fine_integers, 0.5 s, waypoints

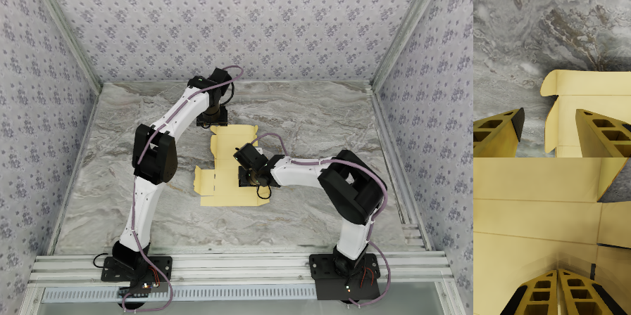R 295 -29 15, 41 21 -89, 10 -98 -19, 0. L 474 91 87, 27 1 -96, 0 -100 -2, 48. Camera -186 15 942, 52 -1 -86, -1 -100 0
29508,-2917,1531,-28622,-892,-6374,0,47384,9067,8695,-30975,98,-4285,4847

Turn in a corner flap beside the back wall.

29267,-3063,1239,-28726,-932,-6213,0,48488,9123,8556,-31021,72,-4605,4954
